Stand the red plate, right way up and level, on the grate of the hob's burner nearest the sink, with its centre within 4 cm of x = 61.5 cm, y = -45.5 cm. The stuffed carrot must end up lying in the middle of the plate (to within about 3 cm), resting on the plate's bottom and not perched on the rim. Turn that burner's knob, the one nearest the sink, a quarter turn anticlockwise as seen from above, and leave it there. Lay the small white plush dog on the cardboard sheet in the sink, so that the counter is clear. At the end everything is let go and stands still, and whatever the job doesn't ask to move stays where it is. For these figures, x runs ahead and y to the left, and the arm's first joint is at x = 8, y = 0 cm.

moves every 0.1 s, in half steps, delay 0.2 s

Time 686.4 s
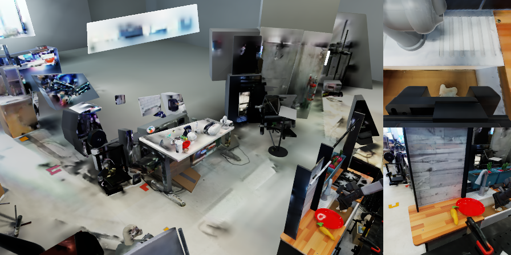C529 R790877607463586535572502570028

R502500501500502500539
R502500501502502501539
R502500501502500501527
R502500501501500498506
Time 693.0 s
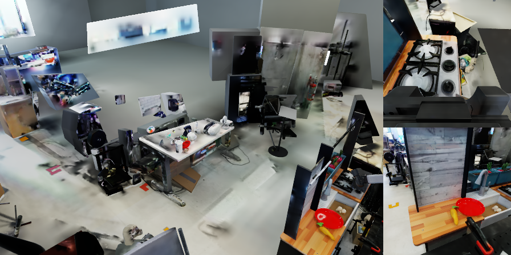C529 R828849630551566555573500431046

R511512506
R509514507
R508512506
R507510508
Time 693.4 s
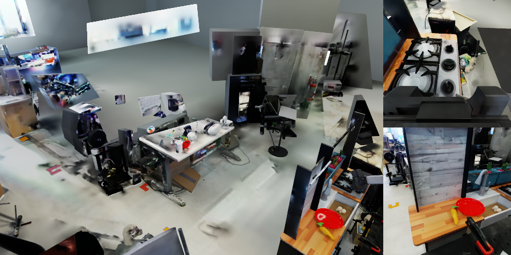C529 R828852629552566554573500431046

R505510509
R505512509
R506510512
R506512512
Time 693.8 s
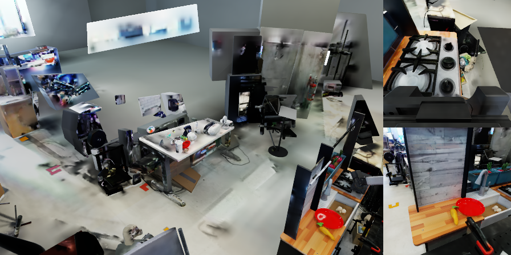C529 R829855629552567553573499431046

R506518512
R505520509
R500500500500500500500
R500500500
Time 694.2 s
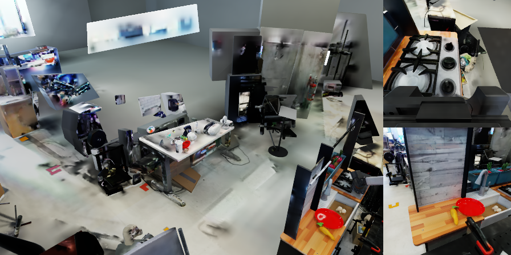C529 R829855630552566554573499431045

hold
hold
hold
hold
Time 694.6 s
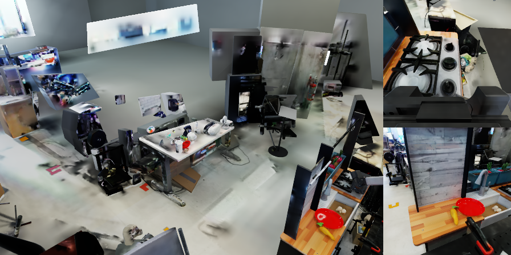C529 R829855630552566554573499432045

R509500502500500500500
R518498503502498501500
R524498511
R531498519
R534498521
R530498523
R515500514
R499502507499494502500
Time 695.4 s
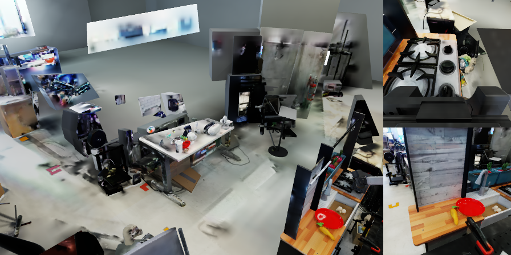C529 R833855632553565554572500430045

R494504501498494503500
R494504501498494503500
R494504501498494503500
R494504501498494503500
R494504501499494502500
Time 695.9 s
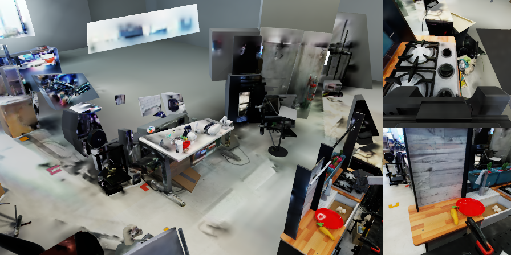C529 R834854633553565554571500430045

R497502500
hold
hold
hold
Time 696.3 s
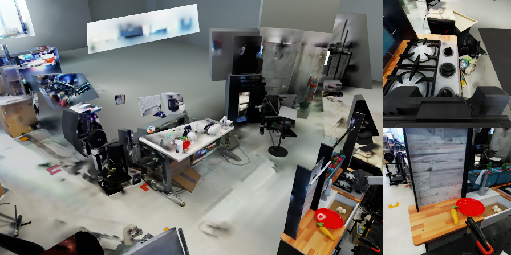C529 R833855633551566555573500432045

hold
R502500501500502500493
R502500501500502500493
R502500501502502501485
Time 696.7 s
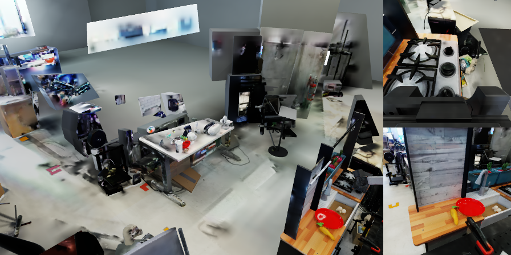C529 R833855633551566555573500432043

R503498500501502498485
R504498498501502498485
R506500499500504497485
R507500498500504497493
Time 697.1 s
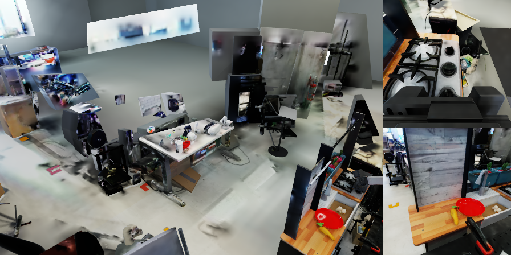C529 R833855633550567556574501433034

R506498499501504498493
R506498499501504498493
R504498498
R504498498
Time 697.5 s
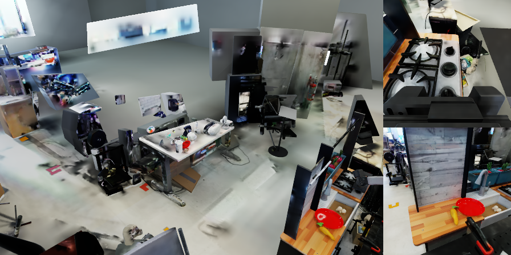C529 R833855633550567556574501433033

R504500498
R504500498
R504498498
R504500498
R504498498
R504500498498490499490
R504500498498478499490
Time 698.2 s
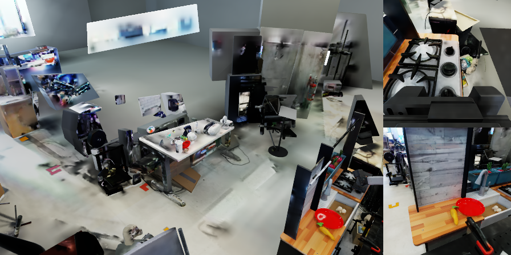C529 R833855633550566556574501433033

R504500498500456500490
R503500500497436500490
R502500501495422504490
R500500500493414502490
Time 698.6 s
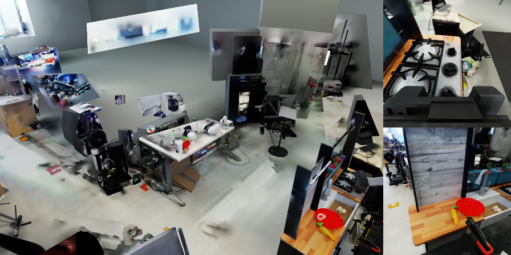C529 R833855633547564561579500439033

R500500500493410502490
R500500500496408502490
R500500500496408502490
R500498500499408502490
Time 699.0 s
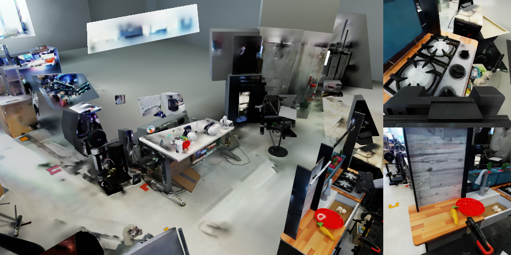C529 R832855633522566572595500470033

R500498500502408501490
R498498499503408502490
R498498499503408502490
R500498500502410504490
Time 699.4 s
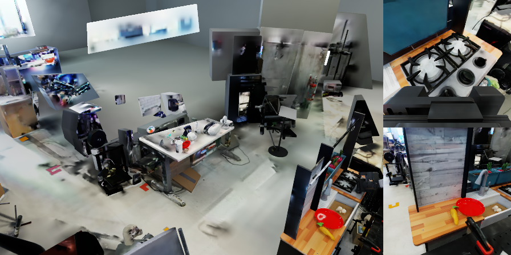C529 R832855633493568573600501510033

R498498499504410505490
R500498500505412506490
R500498500507426508490
R500496500508438506490
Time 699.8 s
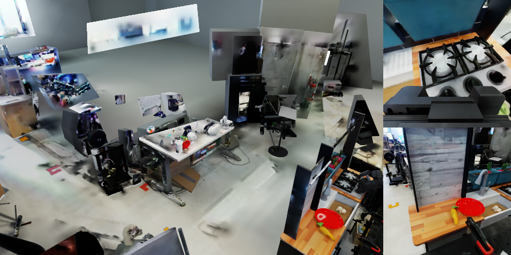C529 R831855633464569562588503548033

R500498500512458504490
R502496501512472504490
R502496501512480504490
R502498501510484500490
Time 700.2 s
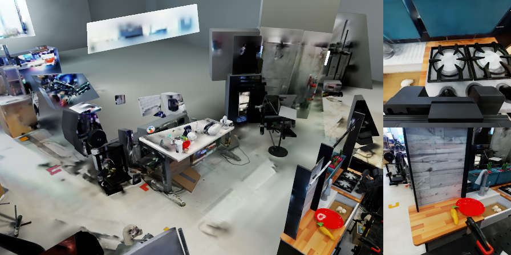C529 R831855633448569551574506567033

R502498501510486500490
R503498502510486500490
R502498501508486499490
R500498503507490498490
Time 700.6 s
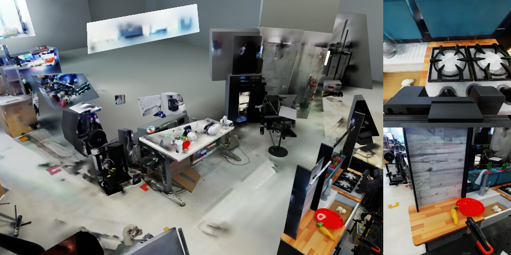C529 R831855632446567551572506569033

R503498502505492496532
R502498504505494496532
R500496503501496498525
R498496503
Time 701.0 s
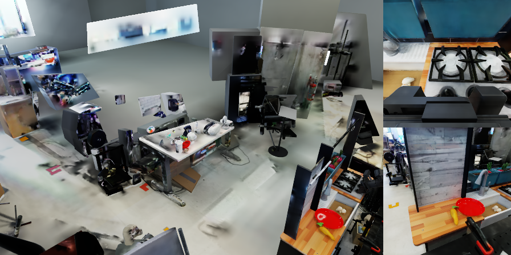C529 R832855632444566550569504572050

R493496502
R488496499
R488498499
R490496500
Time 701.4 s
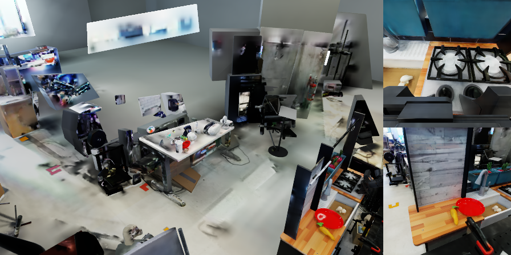C529 R833855633444566550567501574065

R493496499
R498488496
R505482491
R509472485
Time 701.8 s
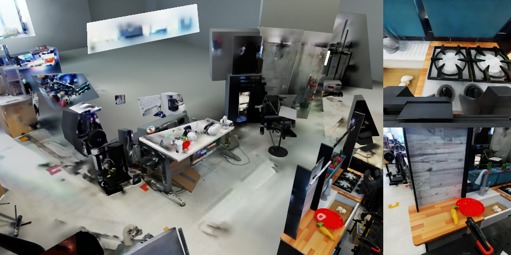C529 R833855633444566550568503573065

R510460477
R512448471
R515438471
R515422471507502501500
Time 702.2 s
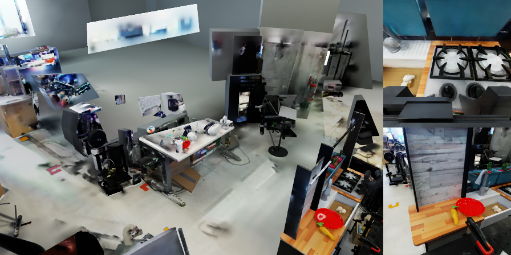C529 R833855630444567548568504573065

R512408474510500500500
R511404493517500498500
R511406511522500497500
R510420523524498498500
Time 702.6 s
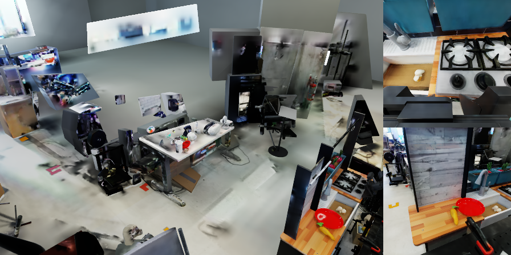C529 R833852620443570543569511572065

R510438523521498499500
R510450523518498499500
R511452519516498499500
R508452519516498499500
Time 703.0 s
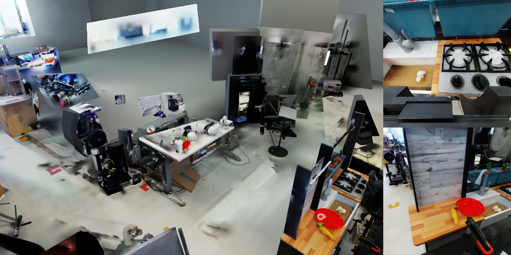C529 R833847620444569546569509572065

R508452519516498499500
R507454518516498499500
R504462518513498500500
R500476513510498500500
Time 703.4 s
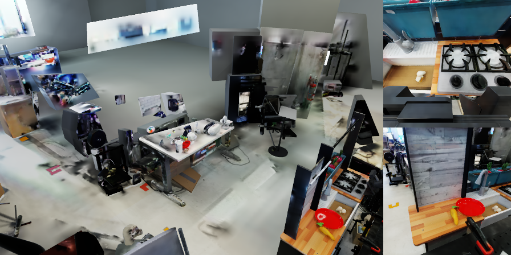C529 R834845620444568547569507572065

R496494505
R496508495
R496512492
R496510492
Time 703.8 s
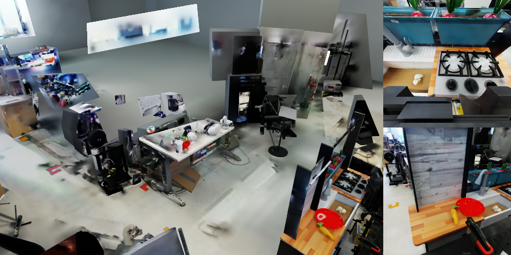C529 R835840623444565552569502572065

R498508496
R498508496
R498506496
R498506496
R498506496
R498506496
R498506496
R500506497
R500506497
R500504497
R498504499
R498504499
R484500488497500500493
R472496478497500500493
R441482455498502499489
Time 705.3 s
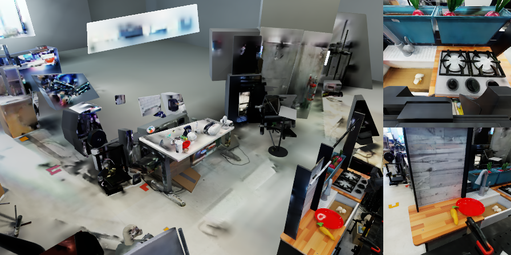C529 R835841622444565551569503573062

R417456451502504497493
R387428453509506495500
R375414462516510492500
R377422456517514491500
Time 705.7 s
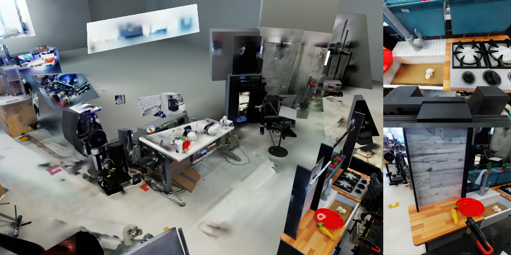C529 R826845608442569543568511572047

R385438449515520491500
R392454444512524491500
R394462441509526492500
R393466435511526493500
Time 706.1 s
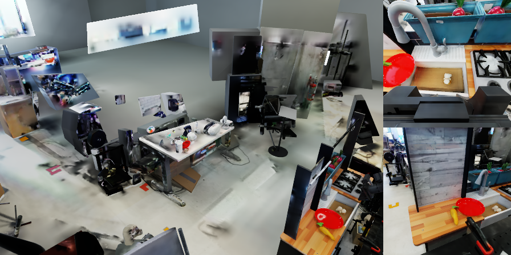C529 R804837593444571543567508573048

R393466435509528495500
R392466434511528496500
R392468434510530497500
R389472432510532497500
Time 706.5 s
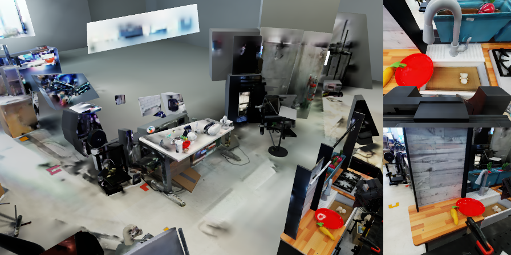C529 R784836575449575543570507571048

R389478427507532498500
R391484426507532498500
R392490424506534499500
R393496422504534498500
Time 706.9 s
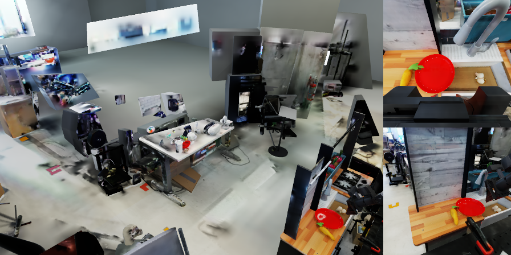C529 R764835558454577545573504569048

R390504423503534500500
R396512432501532498500
R410528433499532494500
R437534444497530490500
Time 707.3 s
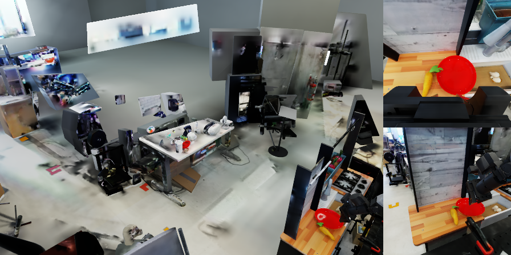C529 R744834542456576548576503565048

R451532452497526490500
R470524470499524492500
R481518483501520493500
R494514495501516493500
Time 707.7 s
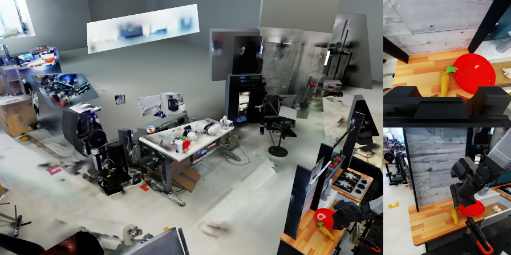C529 R730837531460577550580503559048

R500512500502514494500
R503512502502510494500
R500512503504508495500
R499510502504506495500
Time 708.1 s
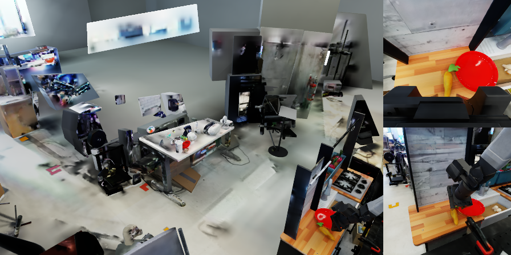C529 R728838529463578551583503555048

R499510502504506495500
R499508502502506497500
hold
hold
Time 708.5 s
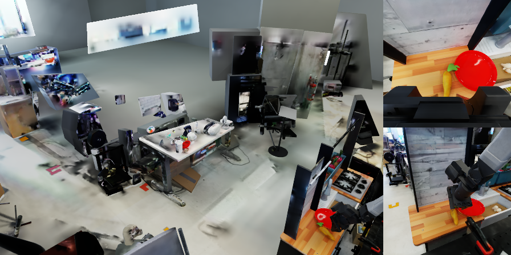C529 R729839529466578552584501554048

hold
hold
hold
hold
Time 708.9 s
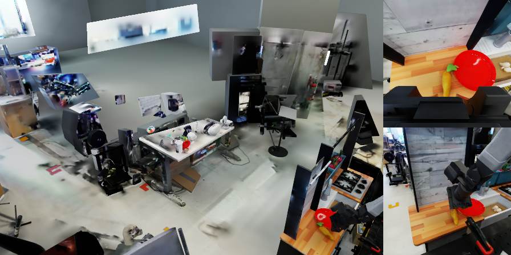C529 R729839530467578553585500552048

R496516505
R493530509
R489548517500496500500
R483554525
R474548530502496507500
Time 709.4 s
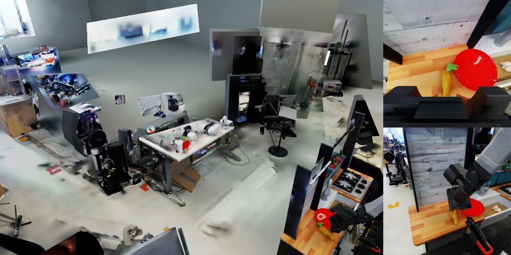C529 R729843530469579553585499552048

R467538536503496510500
R465528542503496512500
R465524542503496512500
R470518535501494511500
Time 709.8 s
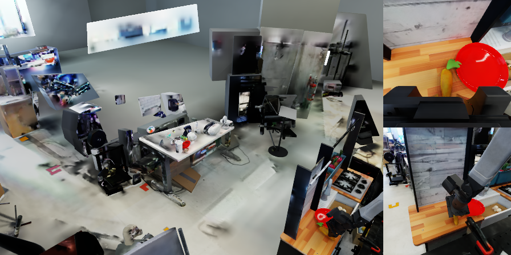C529 R728853531471580552585496552048

R475512526500494510500
R479502517500494510500
R482496514500494510500
R483494512500494510500
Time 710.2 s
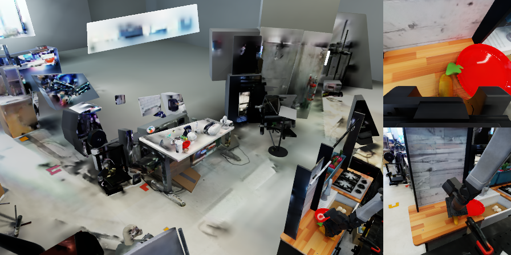C529 R726858535471579554585497552048

R483494512498494509500
R486496512498494509500
R486496512499494507500
R490498510499496507500
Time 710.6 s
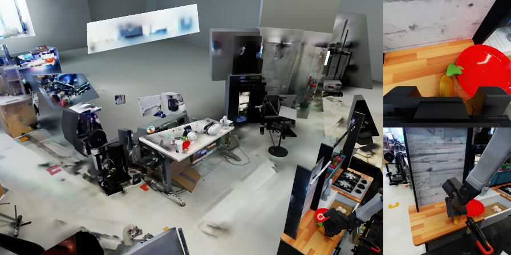C529 R725857535470579554585497552048

R494498505
R494500501
hold
R502502497
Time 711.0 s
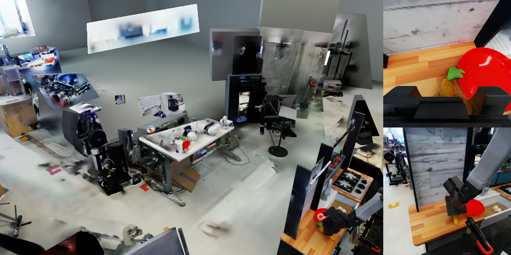C529 R724857537466578553584500554048

R504502498
R504502498
R504502498
R504502498
R504502498
R504502498
R504502498
R504502498
R504502498
R504502498
R504502498
R504502498
R504502498
R504502498
R504502498500500497495
R504502498500500497495
R504502498500500497490
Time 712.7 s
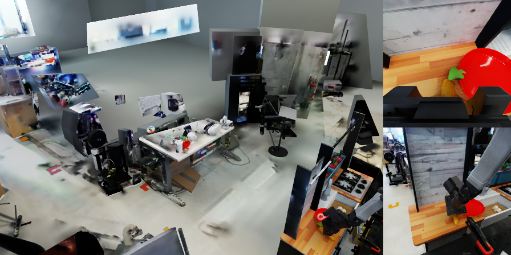C529 R723857537465578553584501554047

R502502497498500499490
R502502497498500499490
R504502498498500499490
R504502498500500497495
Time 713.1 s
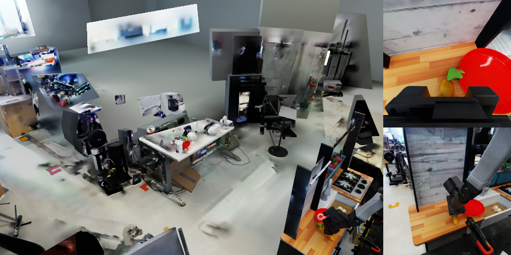C529 R723857537465578553584501554029

R504502498500500497490
R502502497498500499495
R501500498498500499495
R501500498500500500495
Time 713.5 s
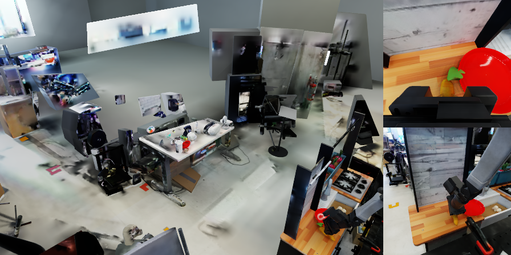C529 R724857536466578553584501554024

R500500500500500500505
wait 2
R498482499
R497464498
R500430500
R502396504
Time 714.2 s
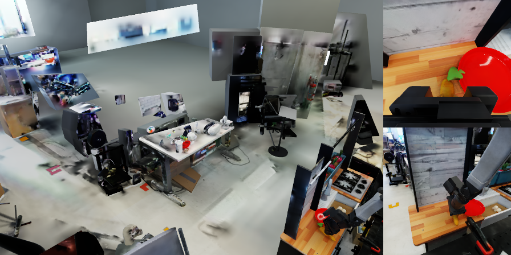C529 R724857536466578552584500554023

R521392542502490504500
R534400577503482510500
R559434606504476508500
R571460618505474506500
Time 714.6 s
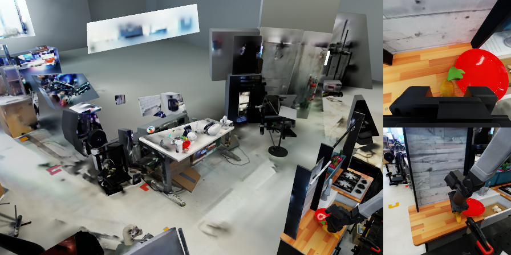C529 R728849537467580550583499556023

R552472603508468509500
R526468591510464513500
R497478573512468517500
R484494561515474517500
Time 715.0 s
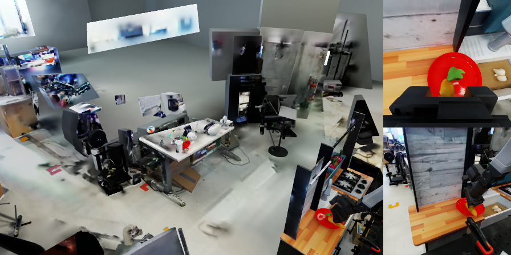C529 R745849553468584544580499560023

R474516543513480515500
R472536534511486511500
R472532529510492510500
R467514536511494511500
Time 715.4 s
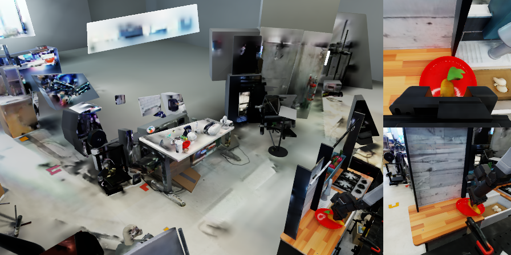C529 R747852558461582541573501568023

R473500532511496511500
R480500525509498507500
R486498522508498506500
R487496520508498506500
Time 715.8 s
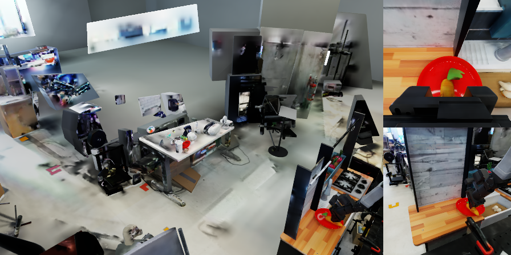C529 R745855560458581541572502570023

R488496519506498505500
R490496520506498505500
R491496518506500505500
R493496515
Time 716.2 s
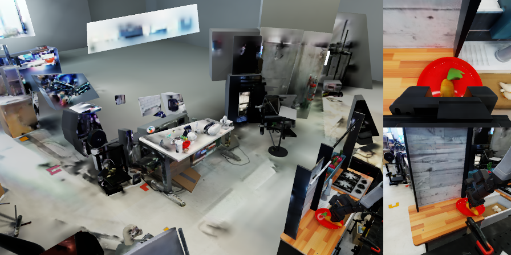C529 R744856560457580542571502570023

R496494512
R497494508
R498494506
R499496504
